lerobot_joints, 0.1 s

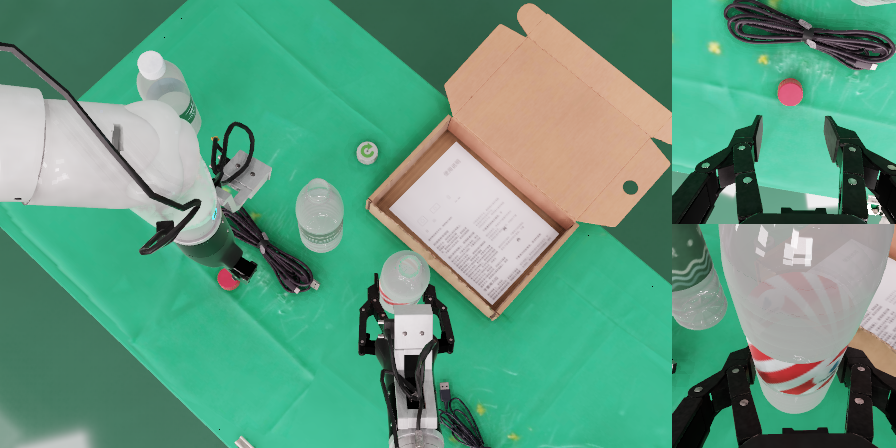R joints 66 -82 -101 30 -116 26 93, 525 47 50, 64 56 -52, 66 -75 0, 59. L joints -113 61 118 -72 89 58 -145, 382 237 105, 0 1 -100, 16 -99 0, 52. Camera 311 -18 1181, 19 16 -97, 64 -77 0
{"right_j1.pos": 65.7, "right_j2.pos": -82.1, "right_j3.pos": -101.5, "right_j4.pos": 29.6, "right_j5.pos": -115.5, "right_j6.pos": 26.0, "right_j7.pos": 92.6, "right_grip.pos": 55, "left_j1.pos": -113.4, "left_j2.pos": 61.3, "left_j3.pos": 118.0, "left_j4.pos": -71.7, "left_j5.pos": 88.9, "left_j6.pos": 57.6, "left_j7.pos": -144.6, "left_grip.pos": 48}

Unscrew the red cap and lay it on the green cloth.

{"right_j1.pos": 65.7, "right_j2.pos": -83.0, "right_j3.pos": -102.7, "right_j4.pos": 27.8, "right_j5.pos": -116.1, "right_j6.pos": 26.3, "right_j7.pos": 94.3, "right_grip.pos": 17, "left_j1.pos": -113.6, "left_j2.pos": 61.3, "left_j3.pos": 117.8, "left_j4.pos": -71.7, "left_j5.pos": 88.8, "left_j6.pos": 57.7, "left_j7.pos": -144.6, "left_grip.pos": 49}
